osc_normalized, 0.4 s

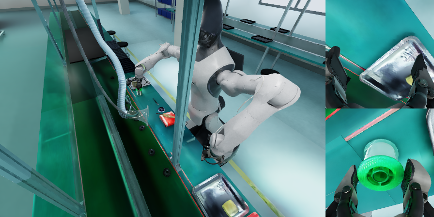R 311 -569 49, 12 -6 -99, -46 -89 0, 71. L 218 420 136, -13 -12 -98, -70 71 0, 99. Camera 693 667 985, -35 -64 -69, -88 48 0

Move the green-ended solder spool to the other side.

[0.006, -0.004, -0.030, 0.000, 0.005, 0.002, 0.17, 0.000, 0.000, 0.000, 0.000, 0.000, 0.000, -0.66]
